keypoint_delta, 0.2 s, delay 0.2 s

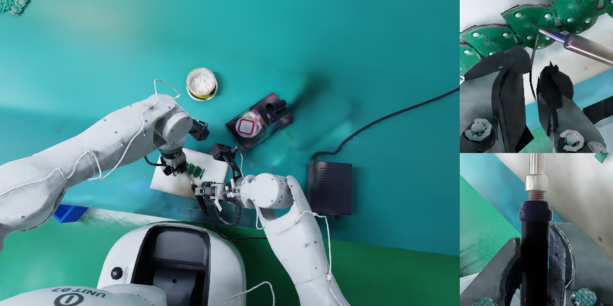R -80 893 46, -77 64 5, 64 77 -1, 14. L -152 920 106, -5 93 -38, 73 -23 -64, 3. Camera 945, 0 99 17, 100 0 0

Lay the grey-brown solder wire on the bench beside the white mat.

R505489501509511499491490499 L505491498496501503503499497
